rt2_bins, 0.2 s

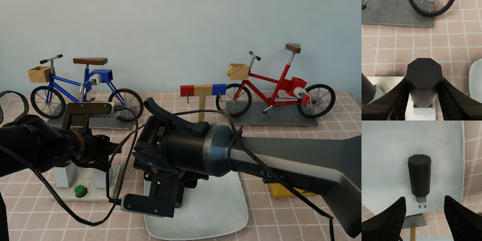R 281 40 91, 32 -3 -95, 17 98 3, 51. L 348 218 106, 58 0 -82, -2 -100 -2, 36. Camera 15 16 541, 70 1 -72, 0 -100 -2

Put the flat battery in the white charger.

0 128 128 126 128 128 128 121 130 128 133 128 124 127 255
